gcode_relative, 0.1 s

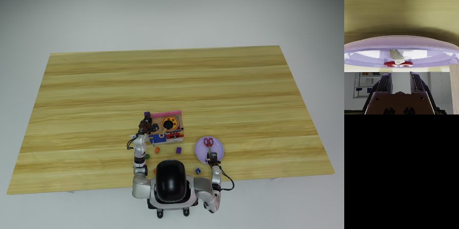R 244 -258 47, 87 3 -50, -3 100 0, 23. L 394 110 317, 92 -27 -29, 33 9 94, 34. Camera -110 -7 1299, 46 -1 -89, -4 -100 -1

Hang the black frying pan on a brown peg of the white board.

T1 G91 G1 X0.0 Y0.0 Z0.0 A0.0 B0.0 C0.0 S22.8
T2 G91 G1 X-3.8 Y-4.4 Z-4.0 A5.7 B0.1 C-4.8 S33.7
